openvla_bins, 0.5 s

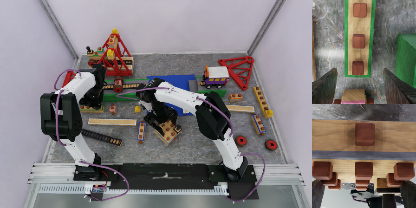R 54 115 818, 14 66 74, 70 -59 40, 77. L -313 1 908, -47 42 78, -2 -88 47, 47. Camera 850, -3 -49 -87

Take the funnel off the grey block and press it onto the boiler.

129 129 124 135 89 69 188 128 128 128 128 128 128 139
